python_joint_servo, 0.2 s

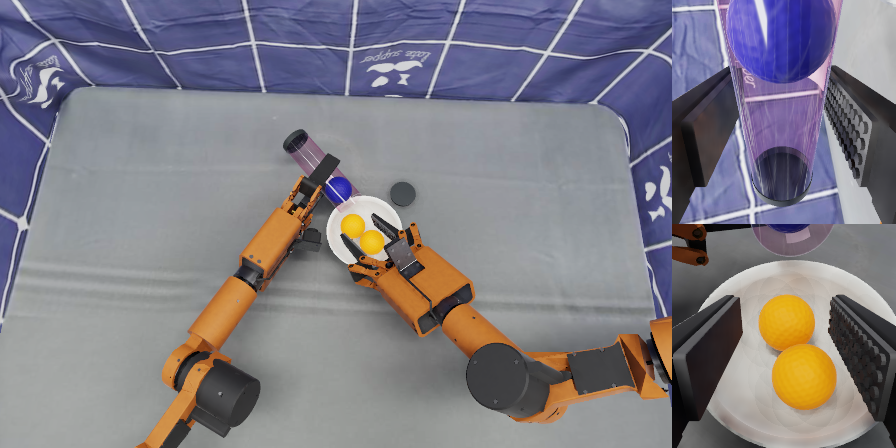R joints -31 106 -43 -68 -1 54 117, 492 44 66, 68 45 -58, 55 -83 0, 45. L joints -82 -96 120 -78 -6 -3 110, 575 96 91, 84 -50 -22, -15 18 -97, 41. Camera 285 90 723, 32 -1 -95, -1 -100 1
right.servo_j([-0.540, 1.844, -0.759, -1.182, -0.025, 0.935, 2.034])
right.gripper.move(0.045)
left.servo_j([-1.424, -1.669, 2.095, -1.369, -0.105, -0.053, 1.920])
left.gripper.move(0.041)

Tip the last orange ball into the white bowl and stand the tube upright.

right.gripper.move(0.046)
left.servo_j([-1.415, -1.669, 2.085, -1.397, -0.155, -0.022, 1.892])
left.gripper.move(0.022)
